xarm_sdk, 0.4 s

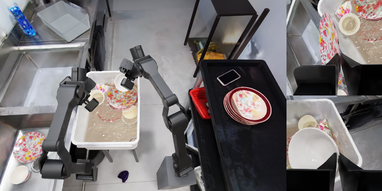R 471 24 213, 43 49 -76, 87 -44 21, 1. L 343 258 229, 49 29 -82, -51 -67 -54, 1. Camera -102 -40 920, 52 -2 -85, -5 -100 -1
right.set_servo_cartesian([471.3, 23.6, 213.1, 164.4, -38.1, 73.4])
right.set_gripper_position(7)
left.set_servo_cartesian([343.0, 257.6, 229.1, -146.6, -10.6, -44.3])
left.set_gripper_position(14)

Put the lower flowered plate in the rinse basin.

right.set_servo_cartesian([472.5, 20.7, 213.0, 164.5, -38.2, 72.8])
right.set_gripper_position(0)
left.set_servo_cartesian([359.5, 415.1, 161.8, -141.2, -7.6, -27.6])
left.set_gripper_position(0)
